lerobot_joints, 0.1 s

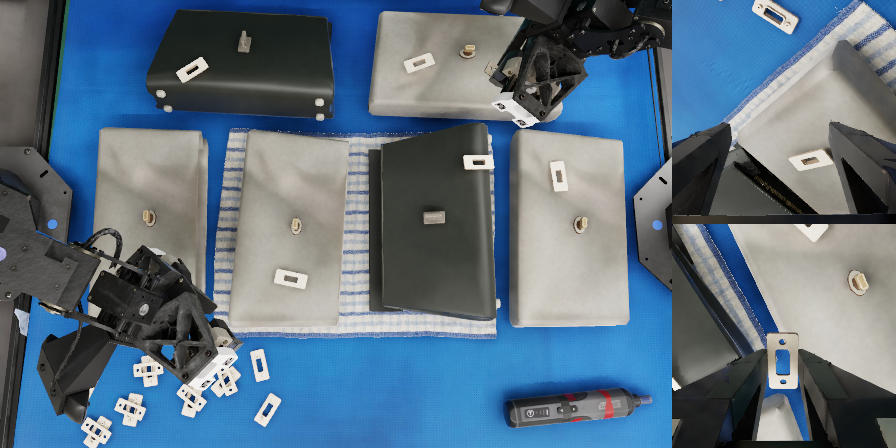R joints -27 -16 39 1 42 -1, 157 -168 151, 19 38 -91, 89 -45 0, 14. L joints -23 -11 39 0 39 114, -136 146 126, -14 -36 -92, 71 61 -35, 52. Camera -159 12 778, 21 1 -98, 1 -100 -1
{"right_j1.pos": -27.2, "right_j2.pos": -15.8, "right_j3.pos": 38.6, "right_j4.pos": 0.5, "right_j5.pos": 42.1, "right_j6.pos": -1.1, "right_grip.pos": 24, "left_j1.pos": -23.4, "left_j2.pos": -11.0, "left_j3.pos": 39.0, "left_j4.pos": 0.1, "left_j5.pos": 38.9, "left_j6.pos": 114.1, "left_grip.pos": 88}

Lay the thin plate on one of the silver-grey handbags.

{"right_j1.pos": -36.2, "right_j2.pos": -7.0, "right_j3.pos": 31.5, "right_j4.pos": 0.3, "right_j5.pos": 56.9, "right_j6.pos": -0.9, "right_grip.pos": 0, "left_j1.pos": -29.7, "left_j2.pos": 1.5, "left_j3.pos": 29.3, "left_j4.pos": 0.1, "left_j5.pos": 52.0, "left_j6.pos": 119.8, "left_grip.pos": 88}
